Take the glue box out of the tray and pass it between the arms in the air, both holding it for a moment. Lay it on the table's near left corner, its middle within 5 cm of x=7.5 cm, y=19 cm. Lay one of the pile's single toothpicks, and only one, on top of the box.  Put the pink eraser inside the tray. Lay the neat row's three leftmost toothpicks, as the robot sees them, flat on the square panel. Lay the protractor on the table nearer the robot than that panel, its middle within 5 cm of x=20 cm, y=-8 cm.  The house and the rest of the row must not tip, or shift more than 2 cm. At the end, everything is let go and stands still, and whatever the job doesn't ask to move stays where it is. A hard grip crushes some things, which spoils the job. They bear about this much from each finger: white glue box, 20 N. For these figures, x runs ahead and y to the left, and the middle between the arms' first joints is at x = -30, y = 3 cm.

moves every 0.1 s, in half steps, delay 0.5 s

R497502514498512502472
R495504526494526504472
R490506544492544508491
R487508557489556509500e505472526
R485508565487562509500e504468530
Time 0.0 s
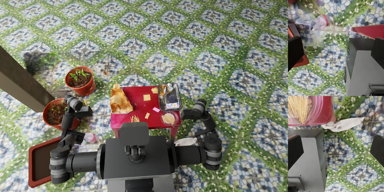C559 R588785361498600500600502502086e619756328 L383786368502600497600498508086e367756324

R484508569487564509500
R482508569487566509500
R482508569485566511500
R480508569487564511500
R480508569487566509500
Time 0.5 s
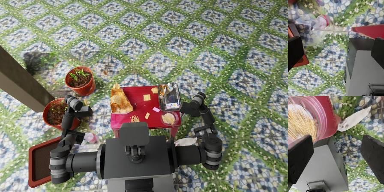C559 R585787372490599494593507465059e617754332 L383786368502600497600498508086e367756324

R482510569487566511500
R482510569487564511500
R483522565490548507500
R479534561494530506500
R484532543498514502500
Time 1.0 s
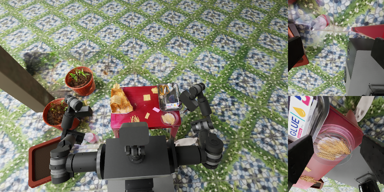C559 R580790391476597492552506415059e611749340 L383786368502600497600498508086e367756324

R489528527
R495512512
hold
hold
hold
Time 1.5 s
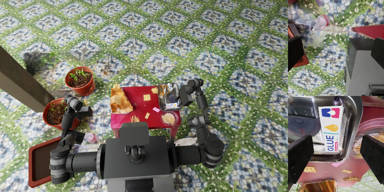C559 R574797408466594497510500400059e604744347 L383786368502600497600498508086e367756324

R496520498500500502488
R490540493500500502488
R490548491
R490548493
R496540498
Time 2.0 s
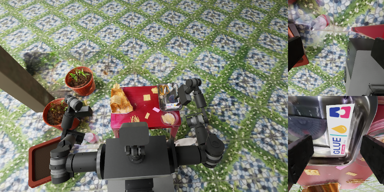C559 R573799411466594497509500400059e602743348 L383786368502600497600498508086e367756324

R500534498
R500518498
hold
hold
hold
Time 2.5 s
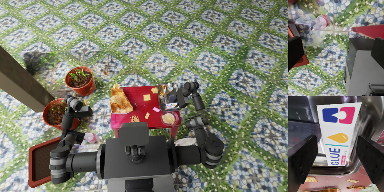C559 R571810410466594497509500400048e601746346 L383786368502600497600498508086e367756324

R500500502500500500495
R500498502500500500495
R500498500500500500495
R500500500500500500495
R500502500500500500495
R500500500500500500495
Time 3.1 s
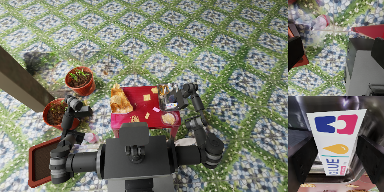C559 R571813410466594497509500400046e600747345 L383786368502600497600498508086e367756324

R500500500500500500495
R500500500500500500495
R500500500500500500495
hold
hold
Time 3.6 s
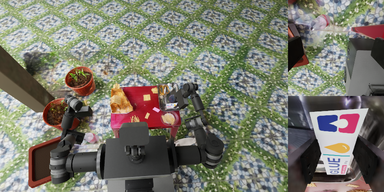C559 R571813410466594497509500400037e600747345 L383786368502600497600498508086e367756324

R500500500500500500508
hold
hold
hold
R500476500 L522498499502510500466
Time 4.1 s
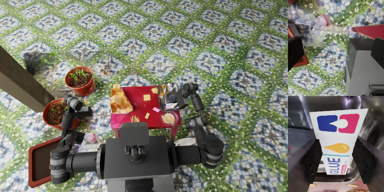C559 R571813410466594497509500400035e600747345 L383786368502600497600498508086e367756324

R500452500 L544496500502518498466
R484428493 L572494500504530496489
R467410486 L596492499508540494500e511492517
R429442472500494500500 L610492500508546494500e513486523
R398480461500492500500 L614492498508548496500
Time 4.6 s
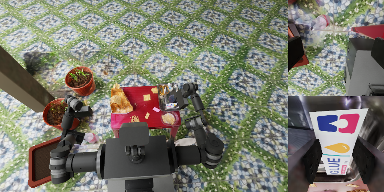C559 R571811410466594497509500400035e600747345 L384785368502600498600498506064e368755325

R386496454500492500500 L614490500508548494500
R384500452500492500500 L616490500508548494500
R384500452500492500500 L616490500508548494500e538474534
R386500454500490500500 L616490500508548494500e538470534
R386500454500490500500 L614494502508548496500
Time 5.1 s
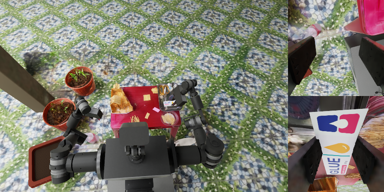C559 R559795406466594497511501401035e597746346 L407784367505600502596495473054e373754329

R386500454500492500500 L616498504508548494500
R386500454500494500500 L614506512508548494500
R386500454500492500500 L611512520508548494500
R394500456500492502500e458480502 L603514519506542496500
R402498461500494502500e466476506 L593516519506538496500e560484505
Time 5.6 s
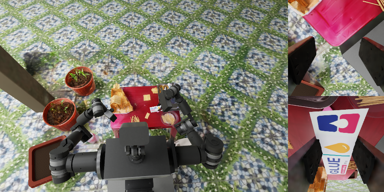C559 R529795393466594494518500402035e582751343 L438782368512599506573495432054e385749337

R431500472 L565510513506528496500e544492500
R455500482500496500500 L542506508504516498500
R478500491 L520504505500508498500
R494498498e508492508 L506500500
Re510494509
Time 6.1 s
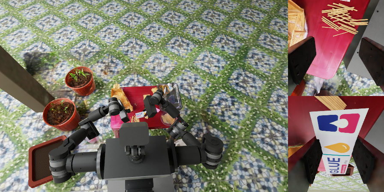C559 R496795380466594491525500403035e566749341 L470785372520598505532498405054e400743342

hold
hold
hold
hold
hold
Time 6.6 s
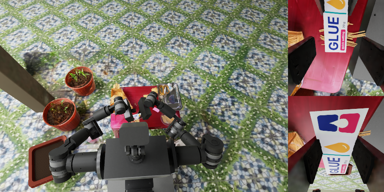C559 R490795377466594490527500404035e562747342 L476786373522597505525499403054e406742342

L502514504502500502490
L502528508502500502490
L504534506
L506534504
L506530502
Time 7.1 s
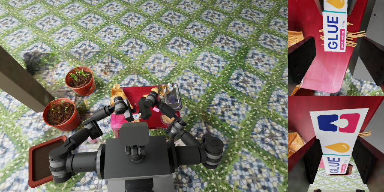C559 R490795378466594491526500404034e563746342 L476786373522597505525499403054e406742342

L506524500e511518487
L502512500e509514488
hold
hold
hold
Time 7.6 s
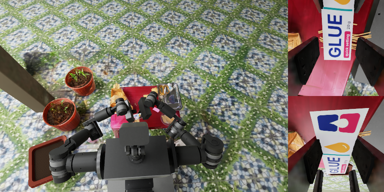C559 R490795377466594491526500404034e563746342 L477793374522598505525500403045e406744341

L500500500500500500495
L502500500500500500495
L500500500500500500495
L500500500500500500495
L500500500500500500495
L500500500500500500495
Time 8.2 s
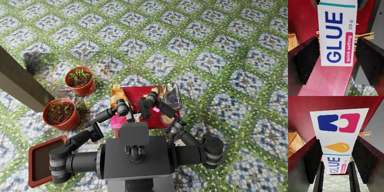C559 R490795377466594491526500404034e563746342 L477796374521598505525499403043e407746339

L500500500500500500495
hold
hold
hold
hold
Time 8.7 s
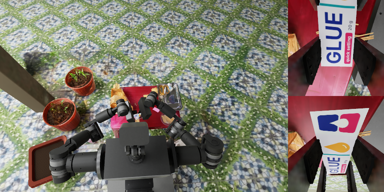C559 R490795377466594491526500404034e563746342 L478796374521598505525499403035e407746339

hold
hold
hold
hold
R500500500500500500514
R500500500500500500513
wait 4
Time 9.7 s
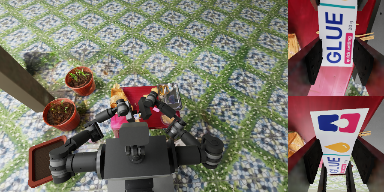C559 R490795377466594491526500404044e563746342 L478796374521598505525500403033e407746339

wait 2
R516488501
R532476502
R540474506 L480502493500488500500
R542476510e541488522 L459506488500478500500
R535490518510480495500e533476526 L427510480500464500500
R531504524519462489500 L403512473500452500500
R523514527525450485500 L390516466500446500500e449570437
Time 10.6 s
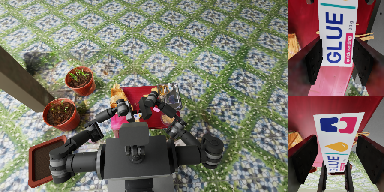C559 R492793378466594491527500404048e564746343 L478796374521598505525500403033e406747339

R514520531529442483500 L386518466500444500500e460570426
R491522520529442483500 L419542474498460500500
R469520510529442483500 L451566485498476502500
R456520502529440483500 L476558491500488500500
R448518495529440483500 L496542496e506524464
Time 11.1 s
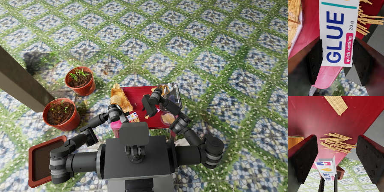C559 R501791382473596494546507411048e570743347 L460797370519597512555500416032e396756332

R446518495531440484500 L500532500e518520471
R446520495531440484500 L500528498
R446520495529440483500 L500514498
R444518495529440483500
R454520496525450485500 Le518506491
